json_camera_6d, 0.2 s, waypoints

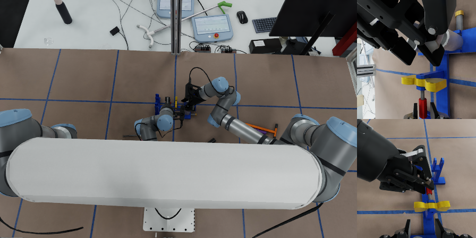R 29 -85 1564, -60 29 75, 4 -92 39, 46. L -62 -91 1587, 1 -37 93, -4 93 37, 25. Camera 1505, 1 -40 -92
{"right": {"position": [0.029, -0.085, 1.564], "rotation": [-0.801, -0.264, -0.538, 0.042, -0.920, 0.390], "gripper": 0.046}, "left": {"position": [-0.062, -0.091, 1.587], "rotation": [0.999, 0.039, 0.005, -0.038, 0.930, 0.365], "gripper": 0.025}}

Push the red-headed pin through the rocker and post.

{"right": {"position": [0.073, -0.011, 1.534], "rotation": [-0.932, -0.156, -0.328, 0.021, -0.924, 0.381], "gripper": 0.036}, "left": {"position": [-0.093, -0.094, 1.588], "rotation": [0.999, 0.038, 0.007, -0.038, 0.930, 0.366], "gripper": 0.026}}
